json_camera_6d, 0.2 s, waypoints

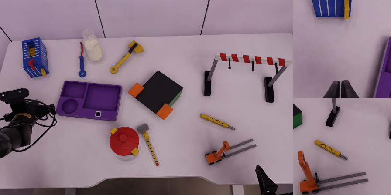R 306 159 571, -12 -55 83, 99 -13 5, 100. L -366 20 838, -16 -36 92, 97 -21 8, 0. Camera 850, -3 -44 -90
{"right": {"position": [0.306, 0.159, 0.571], "rotation": [-0.075, -0.824, -0.561, 0.990, -0.126, 0.054], "gripper": 0.100}, "left": {"position": [-0.366, 0.020, 0.838], "rotation": [-0.165, -0.908, -0.385, 0.974, -0.212, 0.082], "gripper": 0.000}}

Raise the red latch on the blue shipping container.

{"right": {"position": [0.306, 0.159, 0.571], "rotation": [-0.075, -0.824, -0.561, 0.991, -0.126, 0.054], "gripper": 0.100}, "left": {"position": [-0.381, -0.010, 0.872], "rotation": [-0.158, -0.866, -0.475, 0.971, -0.223, 0.083], "gripper": 0.000}}
